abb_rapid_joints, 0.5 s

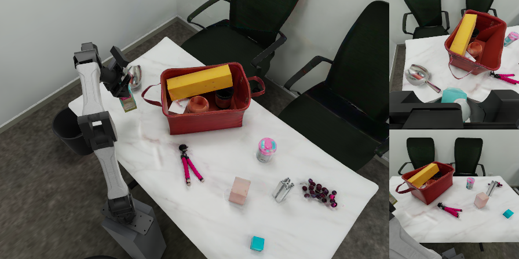R joints 39 123 133 -87 40 66, 384 211 205, 54 -39 -74, -53 -84 5, 56. Camera -206 -383 1181, 48 23 -85, 43 -90 0
MoveAbsJ [39.2,123.2,133.3,-86.6,40.2,65.5], vmax, fine, tool0;
g_MoveTo 56.1;

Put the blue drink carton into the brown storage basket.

MoveAbsJ [35.2,106.4,130.0,-74.2,36.1,34.0], vmax, fine, tool0;
g_MoveTo 15.2;
